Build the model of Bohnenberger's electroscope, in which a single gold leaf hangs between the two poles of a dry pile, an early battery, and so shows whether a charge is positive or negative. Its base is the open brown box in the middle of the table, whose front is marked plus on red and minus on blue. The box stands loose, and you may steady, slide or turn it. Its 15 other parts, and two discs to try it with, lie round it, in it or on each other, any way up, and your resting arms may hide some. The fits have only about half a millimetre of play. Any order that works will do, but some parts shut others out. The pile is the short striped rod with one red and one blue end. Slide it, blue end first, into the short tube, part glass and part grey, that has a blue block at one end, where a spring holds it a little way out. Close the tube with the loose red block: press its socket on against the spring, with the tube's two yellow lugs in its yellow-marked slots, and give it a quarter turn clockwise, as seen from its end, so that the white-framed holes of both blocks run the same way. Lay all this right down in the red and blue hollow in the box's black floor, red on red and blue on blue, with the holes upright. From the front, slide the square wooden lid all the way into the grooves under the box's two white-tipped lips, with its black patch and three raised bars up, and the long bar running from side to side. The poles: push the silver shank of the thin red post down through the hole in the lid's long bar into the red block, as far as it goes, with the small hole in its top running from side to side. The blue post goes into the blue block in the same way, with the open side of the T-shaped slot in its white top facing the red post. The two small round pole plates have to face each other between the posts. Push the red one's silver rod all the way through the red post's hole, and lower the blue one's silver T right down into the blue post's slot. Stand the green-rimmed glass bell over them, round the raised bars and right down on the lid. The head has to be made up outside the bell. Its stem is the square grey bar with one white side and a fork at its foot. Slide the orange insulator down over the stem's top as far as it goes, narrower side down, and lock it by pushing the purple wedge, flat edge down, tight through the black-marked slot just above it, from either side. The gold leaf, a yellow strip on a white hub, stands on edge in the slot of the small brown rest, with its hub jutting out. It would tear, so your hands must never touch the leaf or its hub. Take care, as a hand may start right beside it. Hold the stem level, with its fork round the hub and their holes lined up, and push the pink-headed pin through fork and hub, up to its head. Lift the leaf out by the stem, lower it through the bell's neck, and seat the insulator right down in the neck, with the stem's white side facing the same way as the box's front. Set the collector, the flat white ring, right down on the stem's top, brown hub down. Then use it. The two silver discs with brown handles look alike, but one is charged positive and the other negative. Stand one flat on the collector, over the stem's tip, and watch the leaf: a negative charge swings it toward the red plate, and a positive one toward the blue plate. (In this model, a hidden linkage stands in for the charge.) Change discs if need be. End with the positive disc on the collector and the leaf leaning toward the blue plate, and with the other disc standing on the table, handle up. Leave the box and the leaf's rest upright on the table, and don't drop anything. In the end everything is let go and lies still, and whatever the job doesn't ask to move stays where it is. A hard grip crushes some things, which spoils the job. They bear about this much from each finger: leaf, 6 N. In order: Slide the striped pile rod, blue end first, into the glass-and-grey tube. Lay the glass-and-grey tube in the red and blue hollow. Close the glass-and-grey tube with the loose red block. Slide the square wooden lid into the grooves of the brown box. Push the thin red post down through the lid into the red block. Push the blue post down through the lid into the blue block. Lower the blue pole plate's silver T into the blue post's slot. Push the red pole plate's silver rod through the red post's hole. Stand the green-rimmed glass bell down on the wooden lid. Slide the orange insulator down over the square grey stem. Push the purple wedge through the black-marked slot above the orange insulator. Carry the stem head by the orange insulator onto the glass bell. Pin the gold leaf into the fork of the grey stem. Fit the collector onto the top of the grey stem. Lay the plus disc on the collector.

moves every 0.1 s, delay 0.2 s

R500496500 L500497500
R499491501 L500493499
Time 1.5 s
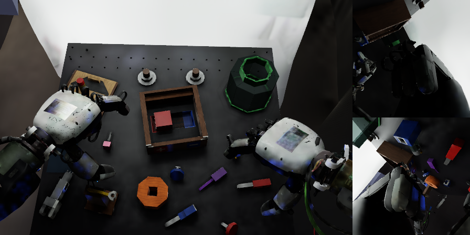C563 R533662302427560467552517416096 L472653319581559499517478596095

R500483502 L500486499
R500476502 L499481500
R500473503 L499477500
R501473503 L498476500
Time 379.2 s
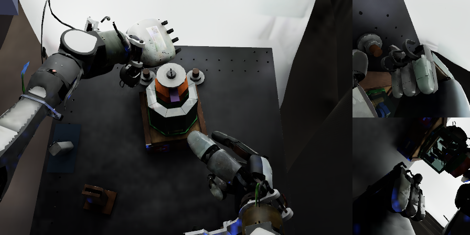C563 R512646314469474592450422461068 L483668367509599493572499569037

L501502500
hold
hold
hold
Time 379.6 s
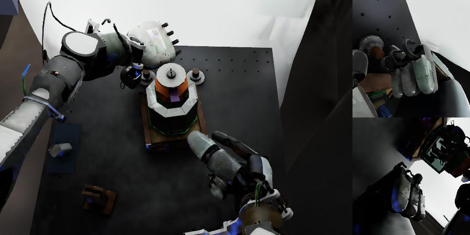C563 R512646314469474592450422461068 L483669367509599493573499569036

L500501499500500499488
L500502500500500499488
L499503500500500500486
L499503500500500500492
L500501500500500500492
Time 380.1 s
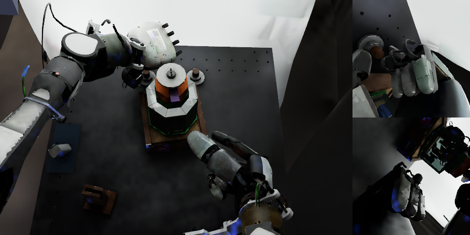C563 R512646314469474592450422461069 L484670367509599493573498569026

L501501500500500500495
hold
hold
hold
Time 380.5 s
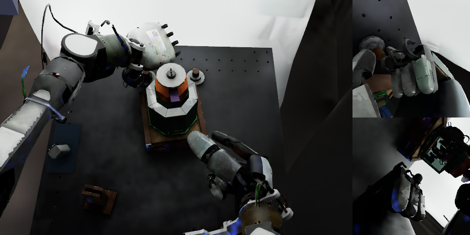C563 R512646314469474592450422461069 L483670367509599493573498569017

hold
L500500500500500500485
L500500500500500500485
L500500500500500500490
L500500500500500500490
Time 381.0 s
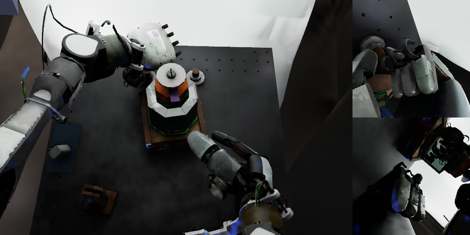C563 R512646314469474592450422461069 L484670367509599493573498569014

L500500500500500500490
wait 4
L499496500
L499493500
L499485501
L497477502501501499490
L498463501503503497490
L498455499503505495490
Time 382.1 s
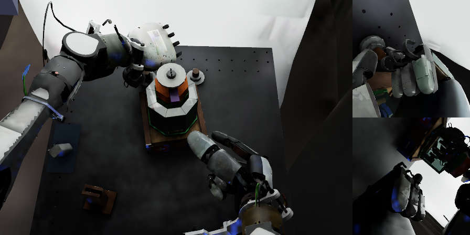C563 R512646314469474592450422461069 L484668366509599492573499568013

L500446494503507494490
L501442491504508493490
L504440487505510493490
L504441485505510494490
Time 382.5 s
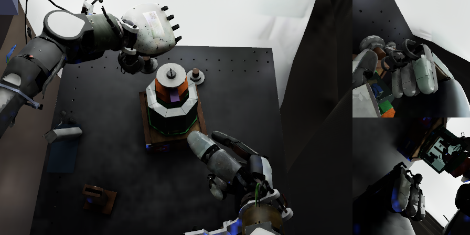C563 R512646314469474592450422461069 L485653365514599494578493562013

L505441483505511495490
L507442482505511495490
L509444479504512497490
L511447476504513498490
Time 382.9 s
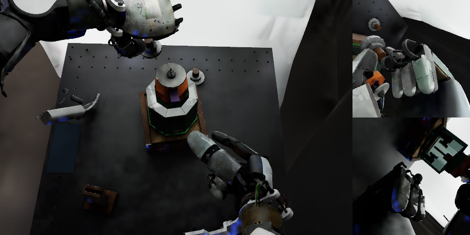C563 R512646314469474592450422461069 L488632359520598496585484550013

L515455472503515502490
L517463469501515505490
L517481471499514508490
L516494476498512509490
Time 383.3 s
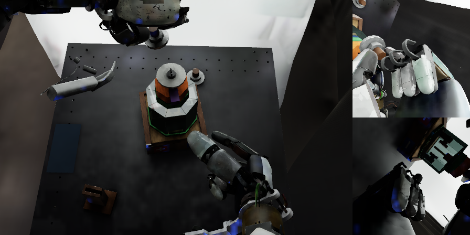C563 R512646314469474592450422461069 L491614349519598496593484534013

L514501482498509508490
L510506488498506506490
L507508493499504504490
L504509495499502503490
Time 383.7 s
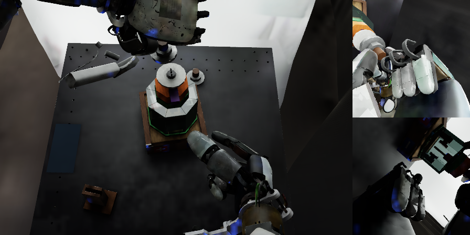C563 R512646314469474592450422461069 L496613341507599491598495521013

L502509496498501503490
L502508496498501502490
L503506497499501502490
L501506498
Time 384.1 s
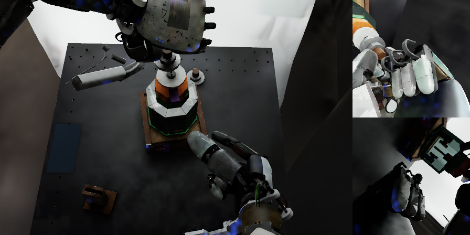C563 R512646314469474592450422461069 L497615339503599490598499519013

L501507499
L500506499
L500503500
hold
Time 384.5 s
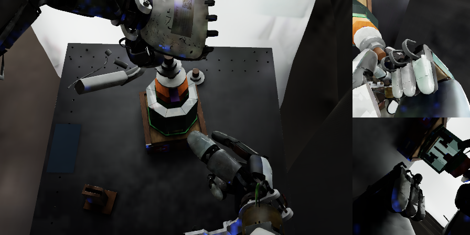C563 R512646314469474592450422461069 L497618338501599489598501518013

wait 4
L500502500
L501503500501500500490
L501505500502500500490
L501506500
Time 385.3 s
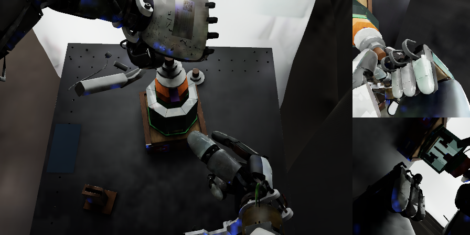C563 R512646314469474592450422461069 L498619338501599489598501518013

L500504499
hold
hold
hold
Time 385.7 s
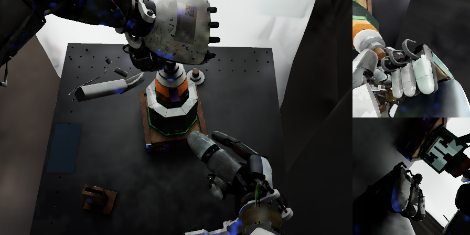C563 R512646314469474592450422461069 L498620338501600491598501518013

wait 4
L500502500
L500503500
L500504500
L500504500
L500505500
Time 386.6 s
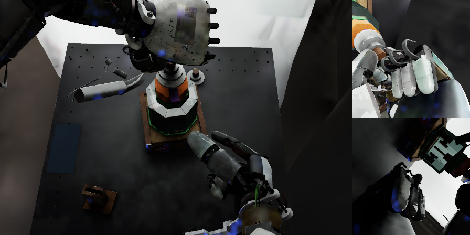C563 R512646314469474592450422461069 L498621338501600491598501518013

L500505500
L500505499
L499504500
L499504500
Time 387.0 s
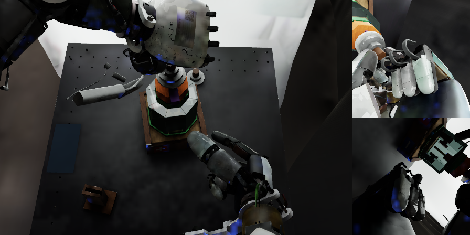C563 R512646314469474592450422461069 L498622338501600491598501518013

L499505500
L499504500
L499503500
L500502500
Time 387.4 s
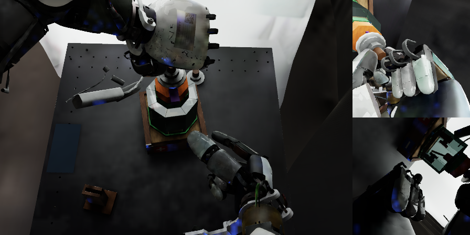C563 R512646314469474592450422461069 L498623338502600491598500518013

L500502500
L500502499
L499502499
L499502500
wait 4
L499501500500500500509
L500500500
L500500500500500500514
hold
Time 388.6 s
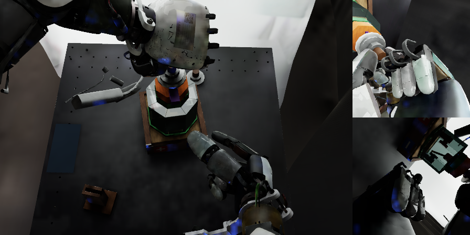C563 R512646314469474592450422461069 L498623338502600491598500518013

L500500500500500500496
L501497500
L501497500
L501497500
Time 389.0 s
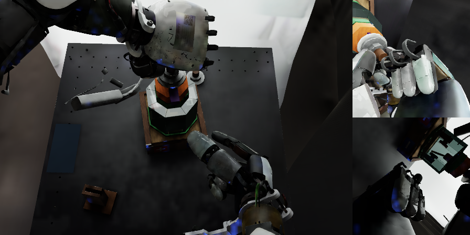C563 R512646314469474592450422461069 L498624338501600491598500518015

L501497500
L501498499
L501498499500501500508
L501498500500500500509
L501497501500500499513
L501497501501500499512
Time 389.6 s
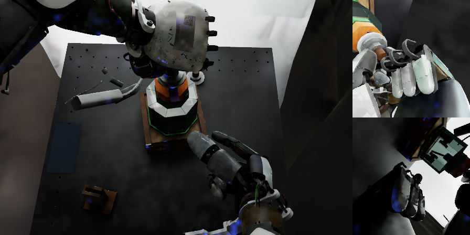C563 R512646314469474592450422461069 L498624338501600490598500518015

L500498501500500500510
L500499501500500500507
L501499501500500500505
L501500500500500500505
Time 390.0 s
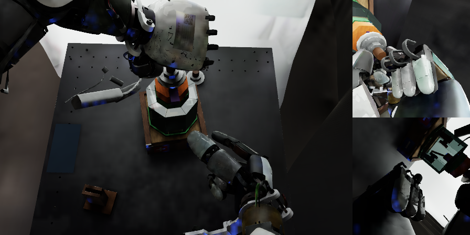C563 R512646314469474592450422461069 L498624338501600491598500517022

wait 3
L500496500
L500492500
R506498498 L500485500
R512497496 L500480500
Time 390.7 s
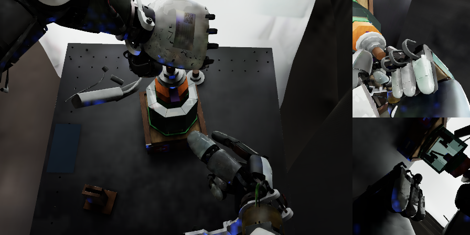C563 R512646314469474592450422461069 L498623338502600491599500517024

R517497495 L493475498501501499539
R518497496 L485472495502503499539
R516497496 L474477490502505499531
R514496496 L465483488502505499518
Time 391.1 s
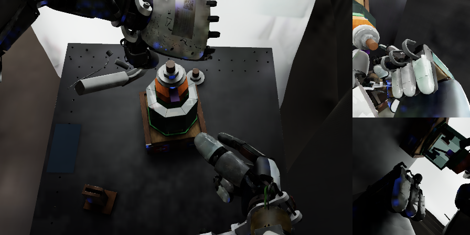C563 R516646313469474591450422461069 L497615337502600491599500516038

R513497497 L461487487501505498511
R512497497 L459492486500505498507
R512497497 L459496486500505499506
R512497496 L458499485499505499505
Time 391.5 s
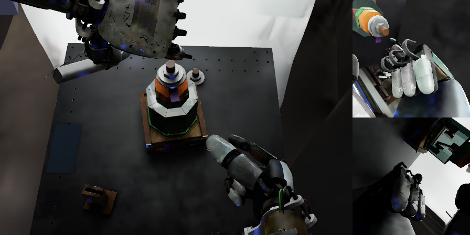C563 R520645312469474591450422461069 L486609333502600494600498508058

R508498497 L471499490
R504499499 L474503491499501500500
L474506491499502500500
L475506490498503500500
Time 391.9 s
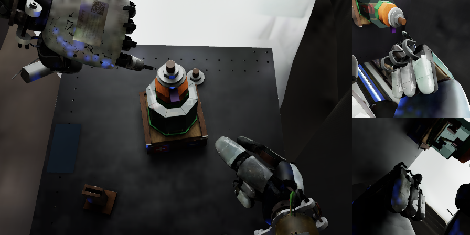C563 R523644311469474592450422461069 L474608329503600492600497502059

L477506492498502500500
L481505494
L488503496499501500500
L490503497
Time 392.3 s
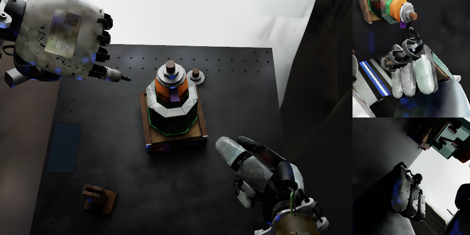C563 R524644311469474592450422461069 L466610326502600491600498497059

L491504497498501500500
L492504496
L491504497
L491505497499500501500
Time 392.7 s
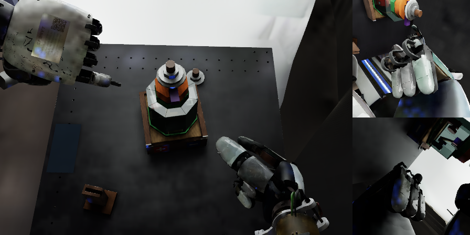C563 R524644311469474592450422461069 L463611325502599490600498496059

L491505497
L494504497
L496503499
L497502499
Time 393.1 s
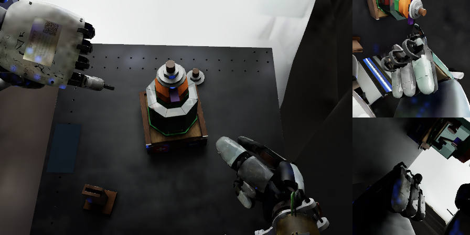C563 R524644311469474592450422461069 L460612324501599489600498496059

L498501499
L498501499
hold
hold
hold
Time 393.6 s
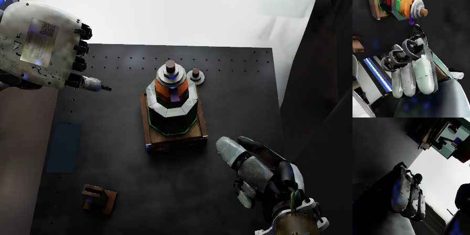C563 R524644311469474592450422461069 L460612324501599489600498496059

hold
hold
hold
hold
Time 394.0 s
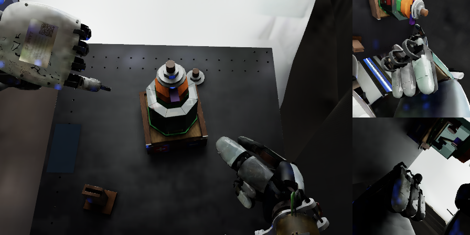C563 R524644311469474592450422461069 L459612324501599489600498496059

hold
hold
hold
hold
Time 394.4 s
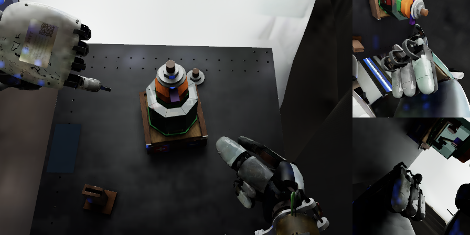C563 R524644311469474592450422461069 L459612324501599489600498496059

hold
hold
hold
hold
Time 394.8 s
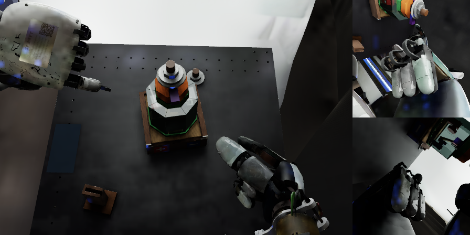C563 R524644311469474592450422461069 L459612324501599489600498496059

done
